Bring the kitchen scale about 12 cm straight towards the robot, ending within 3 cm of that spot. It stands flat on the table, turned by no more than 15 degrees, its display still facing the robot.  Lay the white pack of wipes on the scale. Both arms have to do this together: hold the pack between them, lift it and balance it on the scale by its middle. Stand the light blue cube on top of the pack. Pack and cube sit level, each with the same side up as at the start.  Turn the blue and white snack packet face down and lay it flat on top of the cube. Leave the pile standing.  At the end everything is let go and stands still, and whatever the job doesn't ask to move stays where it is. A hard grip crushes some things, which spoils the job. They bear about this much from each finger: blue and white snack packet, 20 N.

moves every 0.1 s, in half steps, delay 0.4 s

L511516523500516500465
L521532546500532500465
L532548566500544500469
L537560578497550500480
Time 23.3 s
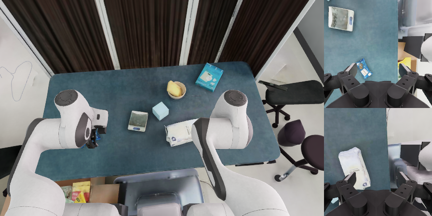C563 R552723328500600498501498400085e552639211 L425725328502600499503499400085e427638210

L528550562496538501489
L526550563494540500500
L526550569496544501500
L529552577497550500500
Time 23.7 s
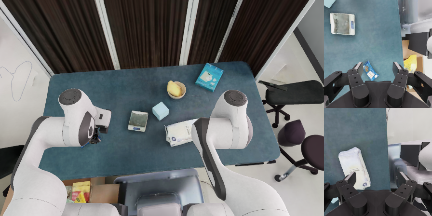C563 R552723328500600498501498400085e552639211 L427728333502600502490502401055e426637215

L531558583496554501500
L522548564496540501500
L522550567497540503500
L522552570497544503500
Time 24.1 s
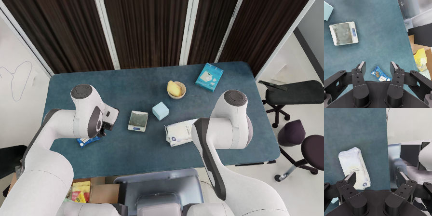C563 R552723328500600498501498400085e552639211 L432735341502600501469501405049e425633228

L527556579499550501500
L530560584497554503500
L531566589497554503500
L532568590497554503500
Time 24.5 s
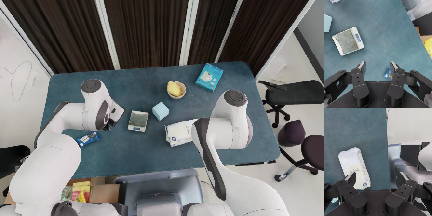C563 R552723328500600498501498400085e552639211 L436741350502600500450501414049e426631241

L532568590499556501500
L534568592499556501500
L535568590499556501500
L537568592499554501500
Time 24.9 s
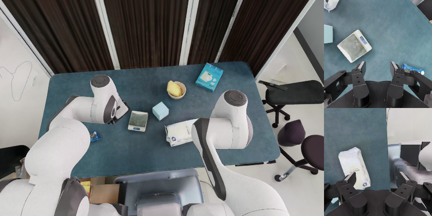C563 R552723328500600498501498400085e552639211 L441748361502600500430501429049e427631255

L538568590497554500500
L541568591497556500500
L532554569497540500500
L532554569497540500500
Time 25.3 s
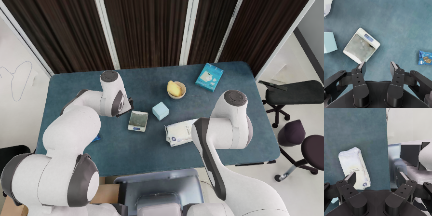C563 R552723328500600498501498400085e552639211 L445756372501600500413501451049e430635269

L532556572500542500500
L525544559500534500500
L525554562500536500500
L523560560499538501500
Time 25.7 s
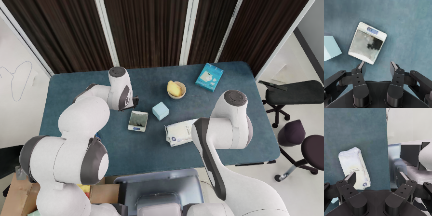C563 R552723328500600498501498400085e552639211 L450764382500600500404500473049e433640282

L521560557499534501500
L515564549499528501500
L510564540500522500500
L505560531500518500500
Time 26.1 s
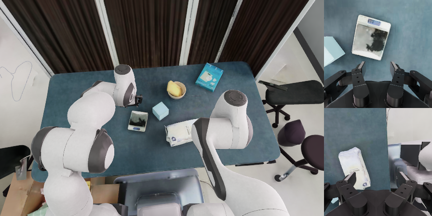C563 R552723328500600498501498400085e552639211 L454769390501600500400501490049e435645290

L502552526500514500500
L501544521500512500500
L501536518500510500500
L502532517500510500500
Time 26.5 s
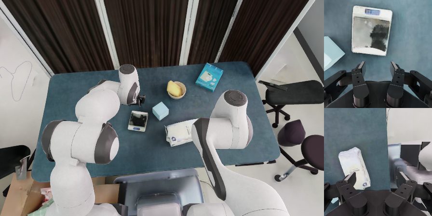C563 R552723328500600498501498400085e552639211 L457776395500600500400500503049e437650297

L502530517500510500500
L502530514500508500500
L502530514500508500500
L501526513500506500500
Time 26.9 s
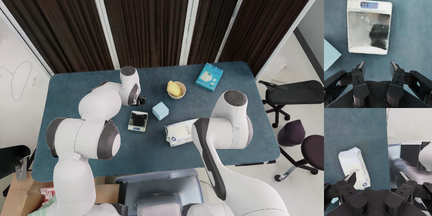C563 R552723328500600498501498400085e552639211 L457782397500600500400500508049e437654301

L500520511
L498516510
L500512508
L498512507
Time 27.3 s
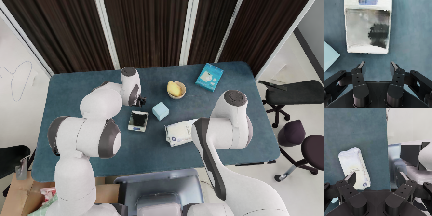C563 R552723328500600498501498400085e552639211 L457784398500600500401500510049e437655302

L498512507
L498510504
L500506503
hold
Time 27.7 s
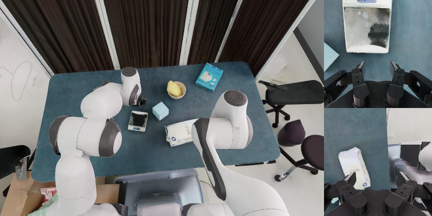C563 R552723328500600498501498400085e552639211 L457785398500600500401500511049e437656303

hold
L501496499
hold
hold
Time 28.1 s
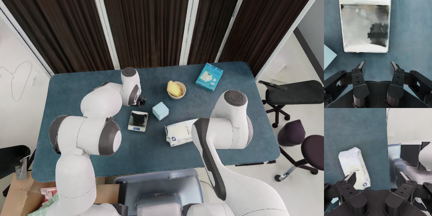C563 R552723328500600498501498400085e552639211 L457787399500600500401500512049e437657304

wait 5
L499512496
L497526494500502500500
L497540494
L497552494
L497546497
L497532497
L500518489
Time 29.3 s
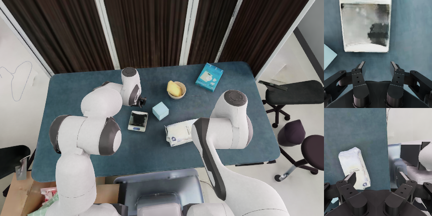C563 R552723328500600498501498400085e552639211 L457787399500600500401500512049e437658305

L503508480
L505504468
L509502456
L509498445
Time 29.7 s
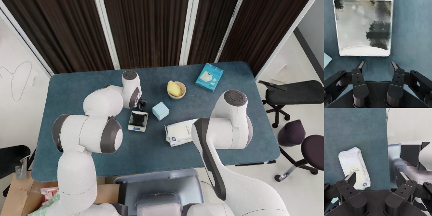C563 R552723328500600498501498400085e552639211 L457793398500600499401500513049e437660307

L509494439
L509490434
L509490428
L511492424
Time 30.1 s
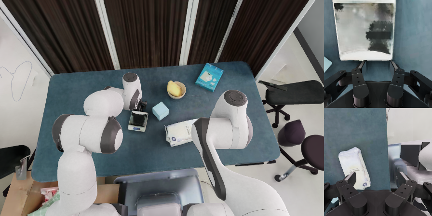C563 R552723328500600498501498400085e552639211 L458794396501600499401501514049e437659306

L513492423
L513492423
L511492424
L511492424
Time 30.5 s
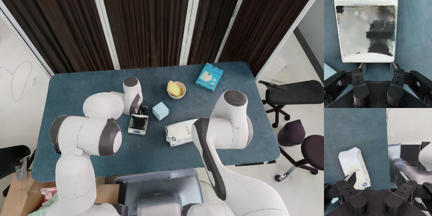C563 R552723328500600498501498400085e552639211 L460794390501600500401501515049e437657304

L510492422
L510492422
L510492422
L509490428
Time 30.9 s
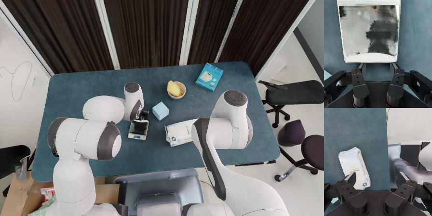C563 R552723328500600498501498400085e552639211 L462795382501600499401501515049e438653300

L508490430
L506490437
L506492442
L503492456
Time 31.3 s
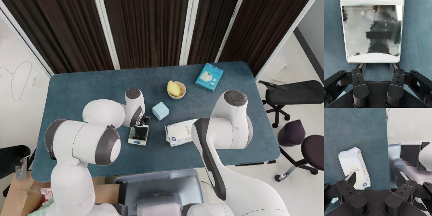C563 R552723328500600498501498400085e552639211 L464795373501600499401501515049e438650296

L500494467
L498472483
L495452494
L496418498
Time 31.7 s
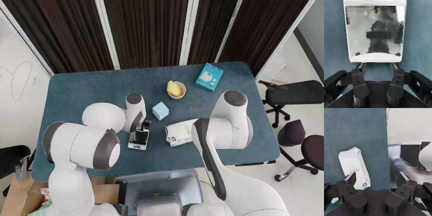C563 R552723328500600498501498400085e552639211 L465794367501600499401501515049e439647293

L493390496
L492364494
L493350493
L495386489496496501500
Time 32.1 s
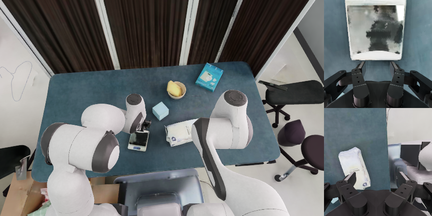C563 R552723328500600498501498400085e552639211 L466792366501600501401501515049e438646290

L498430486496496498500
L499472482496496498500
L499498482493496498500
L499506482493496498500
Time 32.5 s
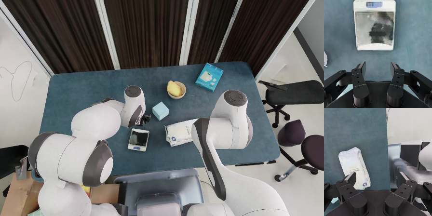C563 R552723328500600498501498400085e552639211 L465775368500600502401499515049e436640281

L499506482493496498500
L500504486494496497500
L500502492
L502500496
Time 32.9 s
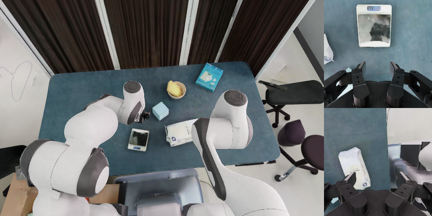C563 R552723328500600498501498400085e552639211 L464768368499600502401499515049e435637276

hold
hold
hold
hold
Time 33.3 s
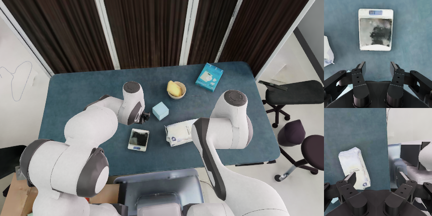C563 R552723328500600498501498400085e552639211 L465769366500600500401500513049e435637276

hold
R496518504501514501500 L522494506497496500535
R490536507501528501500 L545492513492492500535
R484554509501542504500 L569488521489488500531
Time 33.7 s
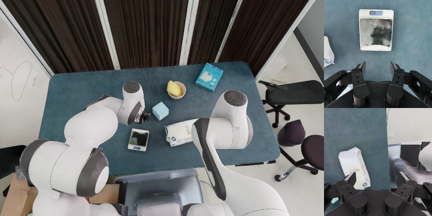C563 R552723328500600498501498400085e552639211 L465769366500600499401500513049e435637276

R480572511500550506500 L585488530486484500521
R480580511500554506500 L595494537484482501512
R481582512500556506500 L598498540482480501500
R481582512500556506500 L598504540482480501500
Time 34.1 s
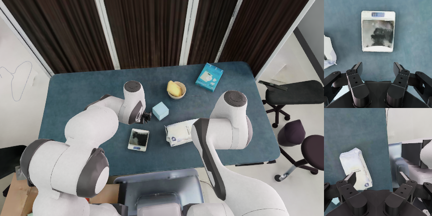C563 R552725329500600499494499400085e552639211 L467768366501600497401501512068e436637276

R480580513500556506500 L596508541482480501500
R480580513500556506500 L595512543483480502500
R480580513500556506500 L595516543483480502500
R483580514500556506500 L596520544483480502500
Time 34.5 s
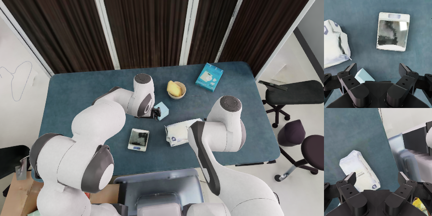C563 R549734330498600501470500405085e550637214 L479764368502599490400503506084e438640280

R483580514500558506500 L598522543483480502500
R484580512501558507500 L596526544483480502500
R481580512501558507500 L596530544483480502500
R483580511500556506500 L596536544481480504500
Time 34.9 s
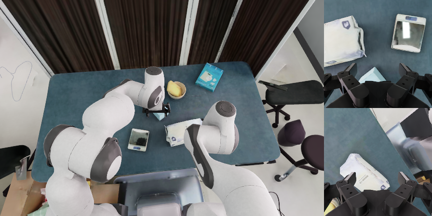C563 R546744333496600503447500415085e548635220 L492764371504598481400503498084e442645288

R483580511500556506500 L596540544481480504500
R483576511500554506500 L592542543484480504500
R484570509500548506500 L585540541487482504500
R488562508498542504500 L574536538489484505500
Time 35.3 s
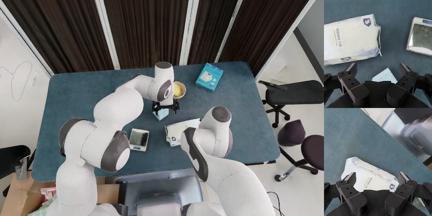C563 R544753335494600506426500433085e547633228 L504765374506596473401504490084e447652296

R493546504498530504500 L551528531491486505500
R496540504498526504500 L543526528494488505500
R496534504498522504500 L537522525494488505500
R494532503499522501500 L535522522496490504500
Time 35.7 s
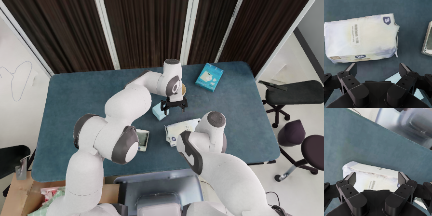C563 R541762336494599509412499452085e546632236 L516769377509594466401503483084e452662304

R494532503499520501500 L533520521497490506500
R493530501499518501500 L532522519497492506500
R496530501500518503500 L531522518497492506500
R497528500500516503500 L532522517497492506500
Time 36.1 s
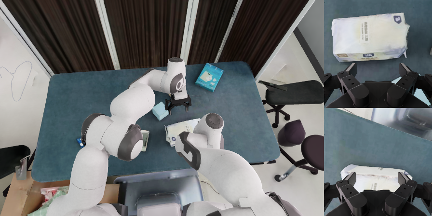C563 R540766337493599510407497462085e546631242 L521770379510592463402503480084e455669308

R497528500500516503500 L529522517497492506500
R497524497499512501500 L522520515498492507500
R499520496499510501500 L518518513500492506500
R499516496499506501500 L514518512501494507500
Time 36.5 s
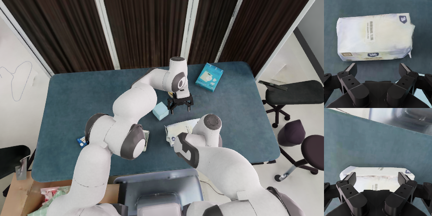C563 R540769338494599510405497469085e546631245 L524771380511591461402503478084e456672310

R500512497499506501500 L511516512501494507500
R500512497 L510516510501494507500
R500512497 L508516509501494507500
R500512497 L507516507501496507500
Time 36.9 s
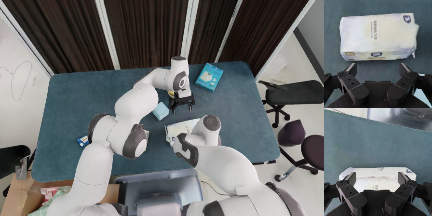C563 R539770338493599511404497472085e546631247 L526772381512591460403503477084e457675311

R500510497 L503512506
R500506497 L498508507
L493502507
L491498505
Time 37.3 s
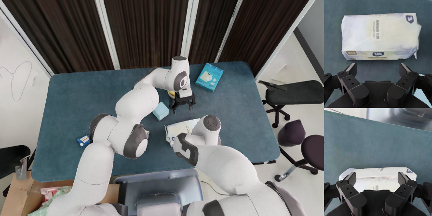C563 R539771338493599510404496474085e546631248 L528773381512591460403502475084e458677311

L491496503
L494496500
L497498497
L499498496
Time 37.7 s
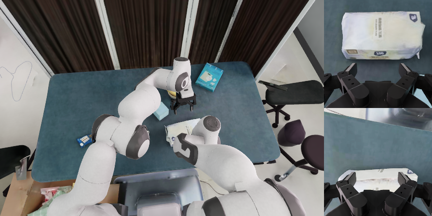C563 R539772338493599510403496475085e546631249 L528774382511591460403500474084e459679312

L499498496
L499498496
L499498496
L499498496
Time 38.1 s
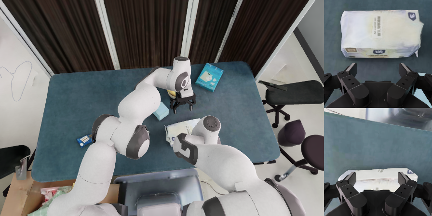C563 R539772338493599510403496475085e546631249 L528774383510591460403499474084e459679312

L499498496
L499498496
L499498496
R506516503 L504518496
R511534506 L509536495
R511562506 L509562495
R507586507 L511584498
R504600507 L511598503
R500606508494496503500 L511602506
R498594510494494503500 L510588507504498496500
R497578517496494501500 L510570507504498496500
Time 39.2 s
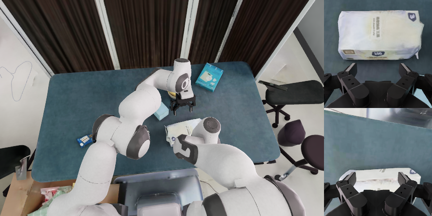C563 R540775338494599512403497476085e546631253 L528777381509591459403498475084e460680312

R497554520496494501500 L510546510504500496500
R499534520499494501500 L509526513504500496500
R498522527501494501500 L511514506506500495500
R496516531504494502500 L514512498506500495500
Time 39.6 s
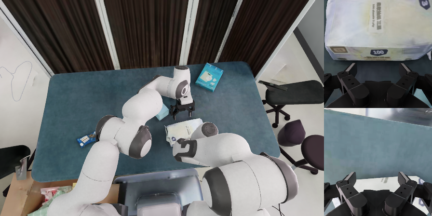C563 R540787337494599511403497476085e548634267 L528789379509591458403497474084e461685314

R495514535506494503500 L515512489506500495500
R494514538506494503500 L515510481
R496514539506494503500 L512506475
R496514539506494503500 L511502473
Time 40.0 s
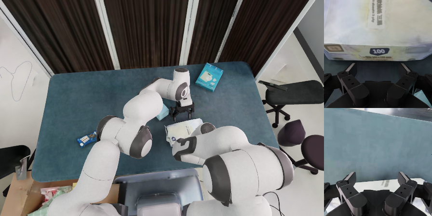C563 R540790339493599512403496477085e549636274 L528793379509591459404497474084e461686314

R496514542506496503500 L510502469
R494512549506496503500 L511502462
R496512545506496503500 L510502464
R494512544506496503500 L510502466
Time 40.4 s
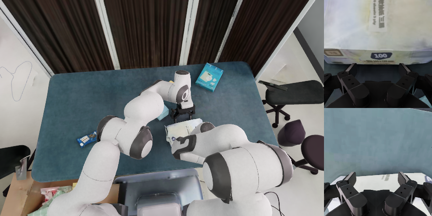C563 R539790342493599515403497476085e550636276 L529794377509591460403498474084e462685313

R494498549506498503500 L510490461
R492486556 L513480455
R491464561 L511460459493500498500
R489444565 L511442462493500498500
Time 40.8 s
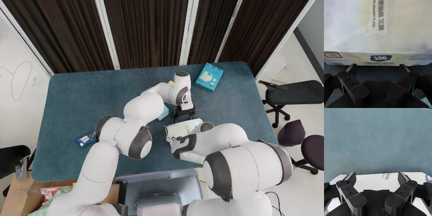C563 R539790343492598516403497475085e550637277 L530794376510592462404499474084e461682312

R488424569 L508428468493500498500
R486410570506498503500 L505420468490500498500
R484404567506498503500 L504418466489500500500
R482402566506498500500 L504422463486500500500
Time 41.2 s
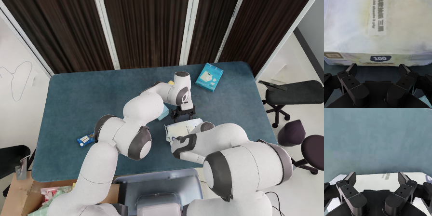C563 R539790344492598515403496475085e550636276 L530792377510593464404500474084e461680312

R487424553506500500500 L505444465486500500500
R491448544506500500500 L510466466486500500500
R496468534507502502500 L512486469486500500500
R498480527 L511498473486500500500
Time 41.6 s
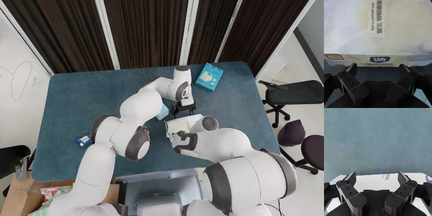C563 R539782347491599515404495474085e549634268 L529782379511594466404502474084e460676310

R501486521 L511502476486500500500
R501486521 L511502479486500500500
R501484524507500502500 L513504482487500498500
R501484527507500502500 L513504485489498500500
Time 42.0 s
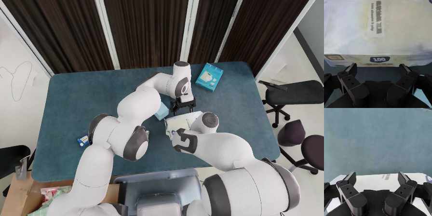C563 R538776348492598515404496473085e547632262 L528776380510594466403501474084e459673309

R501484527506500500500 L513506485490498498500
R502484526506500500500 L515506486490498498500
R502484526506500500500 L515506486490498498500
R502484526506500500500 L515506486492498497500
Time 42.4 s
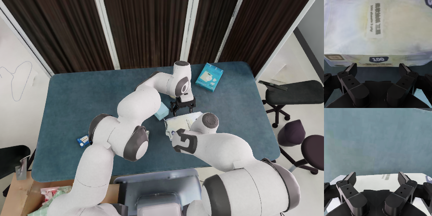C563 R538776347491599515403495474085e547632261 L528776380510593464403500474084e459674309

R501486524 L512506486492500497500
R498488524 L512504486494500497500
R498488524 L512502486494500497500
R498488524 L512502486494500497500
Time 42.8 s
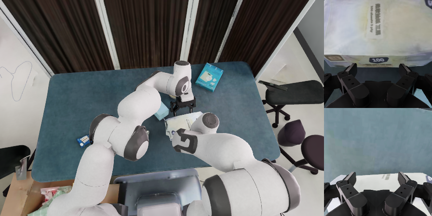C563 R538776347491598515403495475085e547632261 L528776379509593463403499474084e459674310

R498488524 L510502488494500497500
R498488524 L509502486494500497500
R496490523 L509502486494498497500
R496490523 L510502485494498497500
